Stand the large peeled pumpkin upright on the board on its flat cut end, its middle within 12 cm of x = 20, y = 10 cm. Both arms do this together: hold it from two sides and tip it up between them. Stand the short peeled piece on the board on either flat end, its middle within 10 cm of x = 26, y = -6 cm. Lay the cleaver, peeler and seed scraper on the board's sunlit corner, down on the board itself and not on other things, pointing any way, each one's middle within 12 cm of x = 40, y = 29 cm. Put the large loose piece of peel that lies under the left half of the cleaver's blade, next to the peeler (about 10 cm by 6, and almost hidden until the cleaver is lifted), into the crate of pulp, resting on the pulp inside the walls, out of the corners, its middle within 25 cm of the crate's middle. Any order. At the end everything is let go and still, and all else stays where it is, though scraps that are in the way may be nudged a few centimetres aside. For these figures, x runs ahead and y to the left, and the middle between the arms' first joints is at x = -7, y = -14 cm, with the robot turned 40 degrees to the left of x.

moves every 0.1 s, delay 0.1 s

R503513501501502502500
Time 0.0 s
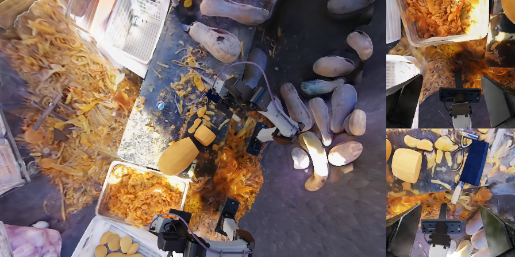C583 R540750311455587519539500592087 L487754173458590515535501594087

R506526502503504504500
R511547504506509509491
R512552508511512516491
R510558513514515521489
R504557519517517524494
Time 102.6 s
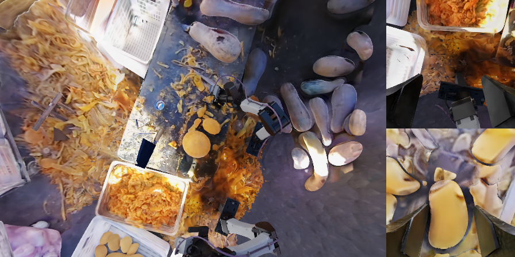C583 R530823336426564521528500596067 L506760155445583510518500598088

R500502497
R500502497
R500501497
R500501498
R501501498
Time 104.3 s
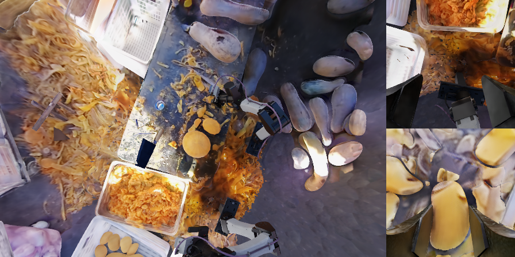C583 R530823335425563519526501597051 L506760155445583510518500598088

R502472500500501499460
R500458503
R496443508503501502490
R494437511505501504490
R495441510505501503490
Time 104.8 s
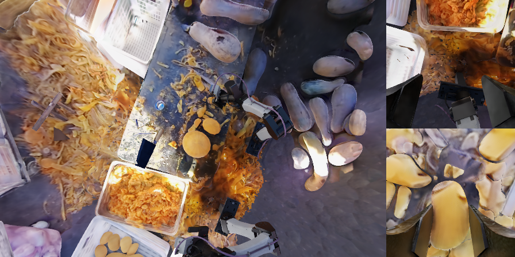C583 R531814334427566517526504597050 L506760155445583510518500598088

R497459506504501502490
R497473504503501502490
R498480505503501502490
R496478508505501503490
R494477510506501504490
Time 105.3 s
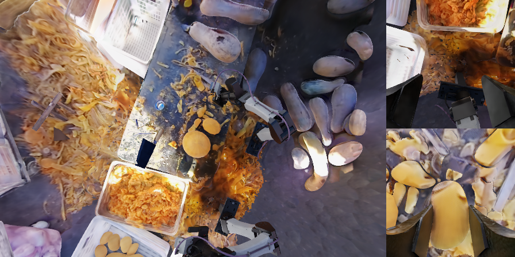C583 R532809333428568515526506596050 L506760155445583510518500598088

R493476510507501505490
R494477511506501505490
R495482509505501504490
R497490506503501502490
R498497502
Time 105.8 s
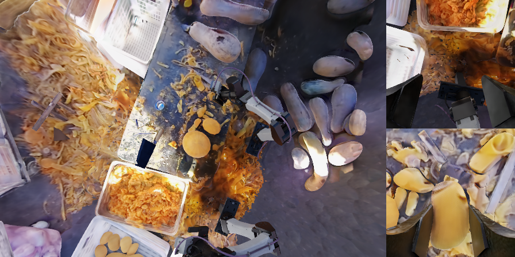C583 R530803335425564519526502597050 L506760155445583510518500598088

hold
hold
R500500502
hold
R501493490500502497490
R502487478498503495490
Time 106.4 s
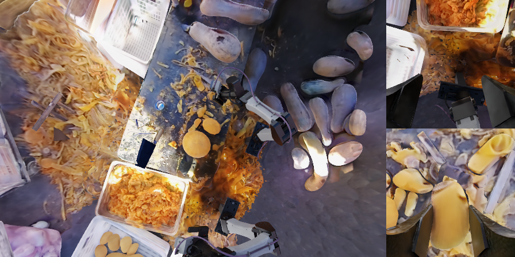C583 R530803335426564520527501596050 L506760155445583510518500598088

R504474454496505490490
R507467436493507485490
R514469421491505481490
R523477416489505478490
R533491413490499476490
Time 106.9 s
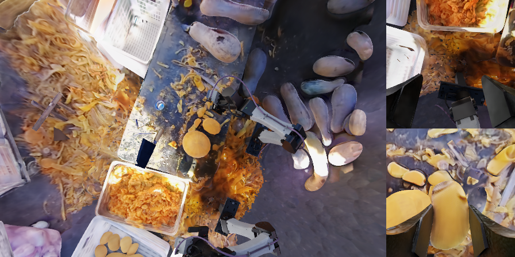C583 R527785311430569518524498597050 L506760155445583510518500598088

R538499412491493476490
R542504412495483479490
R542505412497476482490
R536506413499471486490
R529505414500469489490
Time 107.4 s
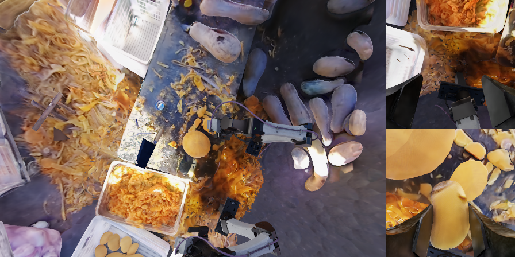C583 R536780272441580494491501600050 L506760155445583510518500598088

R511506417501472492490
R496506420501475495490
R471509427501483497490
R452510431500488501490
R436507435498493506490
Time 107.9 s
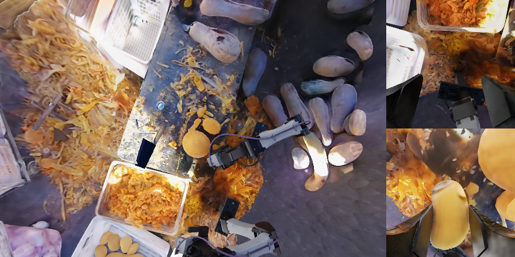C583 R535782238453584473454502589050 L506760155445583510518500598088

R428504435496494509490
R426505435495495510490
R425507435495495510490
R428514439495495509490
R429519442496496509490
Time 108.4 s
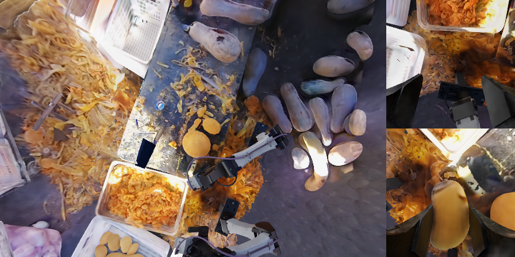C583 R508783213447577465447502585050 L506760155445583510518500598088

R432527448496497508490
R433532451496497508490
R436539457496498508490
R437543460496498508490
R438546464496499509490
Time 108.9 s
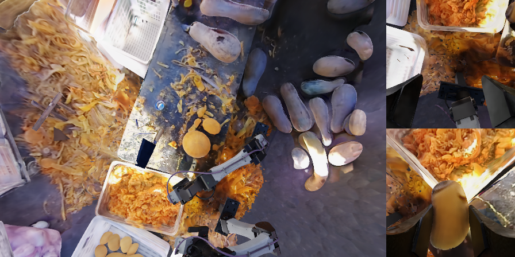C583 R482794195441570460446502584050 L506760155445583510518500598088

R438547466496500509490
R447542473497500508490
R455536477497500507490
R470535485499499504490
R478536490500499503490
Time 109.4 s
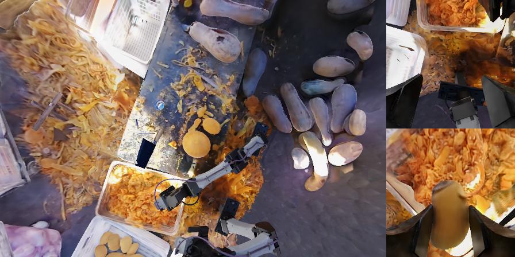C583 R464806183435562457446503584050 L506760155445583510518500598088

R484543494
R486550495
R486553495
R487554495
R487552495
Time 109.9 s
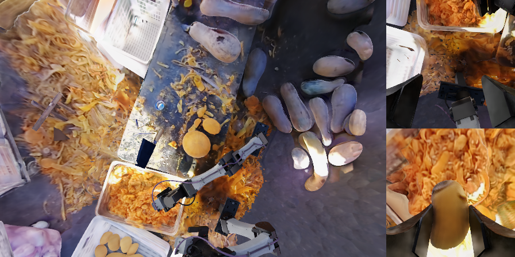C583 R460818181435562456446502584050 L506760155445583510518500598088

R487550495
R489545496
R492541498
R495536500
R496532500
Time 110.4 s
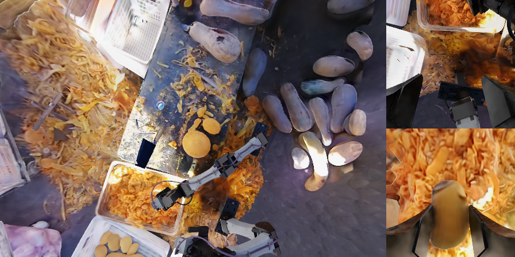C583 R458829179435562456446502584050 L506760155445583510518500598088

R496531500
R497534501
R498533502
R499531502
R500528502502499499522
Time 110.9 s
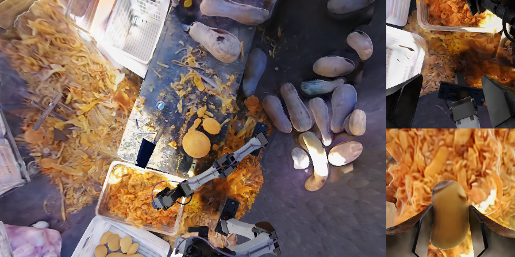C583 R457831179434561456446503584050 L506760155445583510518500598088

R500526502502499499522
R500524503502499499519
R500523503
R502510504
R502496504
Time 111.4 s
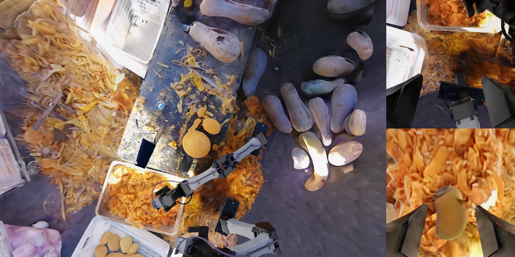C583 R457832178434561456446502584071 L506760155445583510518500598088

R508476509
R516458513
R524441518
R526425520
R527422520
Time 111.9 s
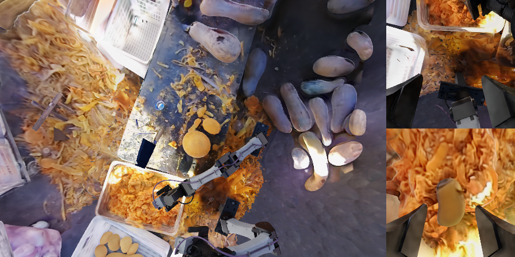C583 R461819182434561456446502584071 L506760155445583510518500598088

R530432522
R531452523503500497500
R530467522505500495500
R524489518505500493500
R518503514505500493500
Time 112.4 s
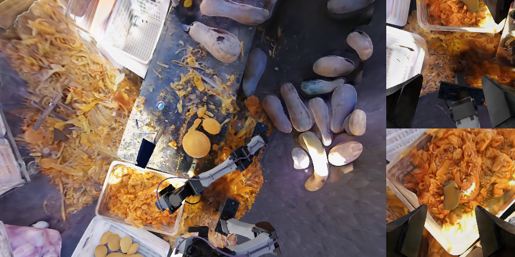C583 R467792186431556454446502584071 L506760155445583510518500598088

R514511512505500494500
R512512510505500494500
R511509509504499495500
R510507508503499496500
R508505507503499497500
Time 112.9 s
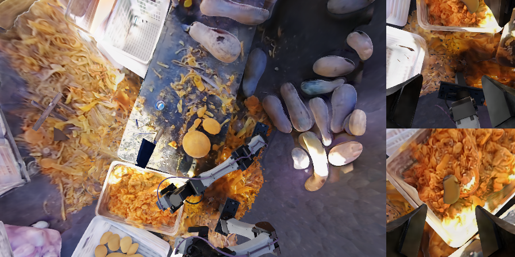C583 R469795187434560456446502584071 L506760155445583510518500598088

R506501505
R503495502
R501494500
R500496500
hold
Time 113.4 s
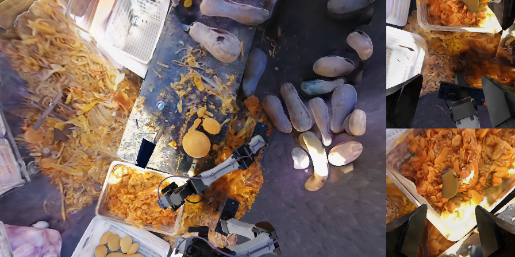C583 R471794189435562457446501584071 L506760155445583510518500598088

R500502499
hold
R500502499
R500502499
hold
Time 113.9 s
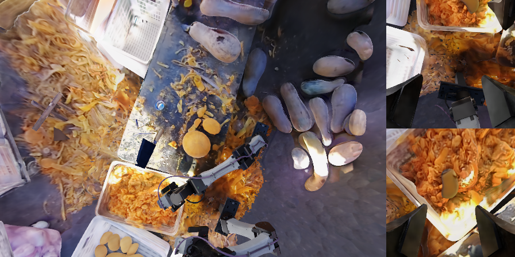C583 R471794189435562457445501584071 L506760155445583510518500598088

hold
hold
hold
hold
hold
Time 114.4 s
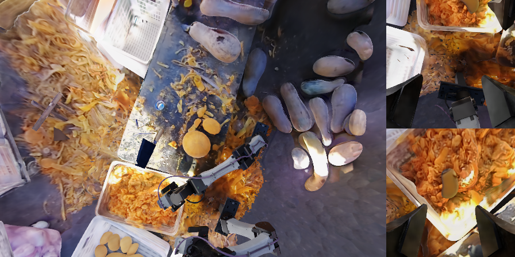C583 R471794189435562457445501584071 L506760155445583510518500598088

hold
hold
hold
hold
hold
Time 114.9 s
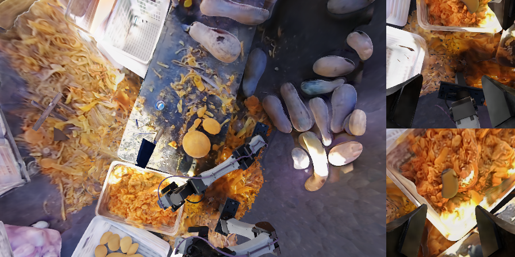C583 R471794189435562457445501584071 L506760155445583510518500598088

done
